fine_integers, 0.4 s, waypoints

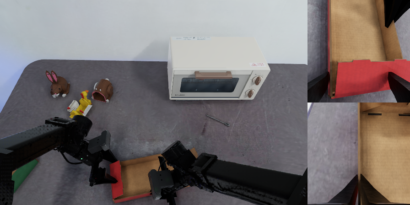R 196 -9 30, -8 59 -80, 98 19 4, 3. L 260 116 49, -22 -68 -70, -93 -8 37, 78. Camera 3 -5 739, 62 -1 -79, -1 -100 1
19610,-917,2971,-16469,-20288,-5927,250,25953,11627,4872,18620,-14783,3505,7781

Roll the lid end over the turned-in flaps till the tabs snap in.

20464,-929,2878,-16814,-20326,-6169,0,26492,10914,4010,20957,-16432,2423,7652
